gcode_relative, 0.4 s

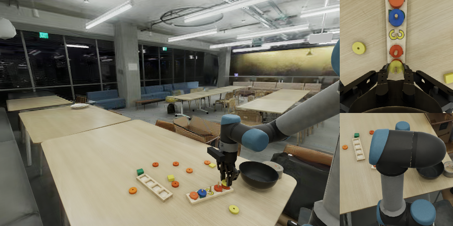R 382 -156 51, -1 1 -100, 76 -66 -1, 33. Camera 289 536 539, 47 -85 -25, -88 -48 -1

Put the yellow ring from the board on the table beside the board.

G91 G1 X-29.5 Y18.2 Z58.9 A0.1 B0.1 C0.0 S0.0
